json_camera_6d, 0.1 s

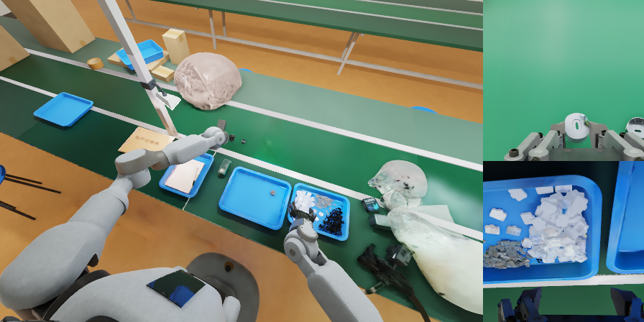R 271 200 796, 31 -19 93, -90 -37 23, 69. L -60 -157 1123, 24 -16 96, 94 29 -19, 24. Camera 922, -2 -51 -86
{"right": {"position": [0.271, 0.200, 0.796], "rotation": [-0.297, 0.912, 0.283, -0.902, -0.365, 0.230], "gripper": 0.069}, "left": {"position": [-0.060, -0.157, 1.123], "rotation": [0.249, -0.944, -0.216, 0.938, 0.291, -0.189], "gripper": 0.024}}

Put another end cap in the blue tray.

{"right": {"position": [0.271, 0.200, 0.796], "rotation": [-0.296, 0.912, 0.283, -0.903, -0.364, 0.229], "gripper": 0.070}, "left": {"position": [-0.051, -0.154, 1.100], "rotation": [0.251, -0.943, -0.219, 0.934, 0.295, -0.200], "gripper": 0.000}}
